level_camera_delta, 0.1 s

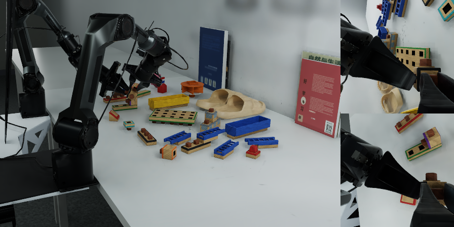R -120 325 1334, -41 69 60, 90 43 12, 22. L -158 343 1338, 80 46 -39, -44 89 13, 13. Camera 451, 0 30 95, 100 -1 0

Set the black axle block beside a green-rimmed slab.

R502502501500501499478 L500500501500499500487
